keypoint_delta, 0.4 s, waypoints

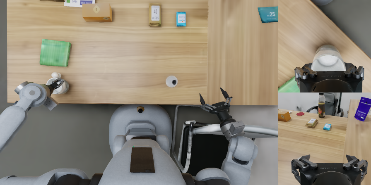R 345 876 -13, -22 57 79, 96 0 27, 102. L -456 990 4, -11 99 12, -74 0 -68, 90. Camera 1061, 0 100 -3, 100 0 0

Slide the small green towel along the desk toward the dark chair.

L500501500489500492506500509
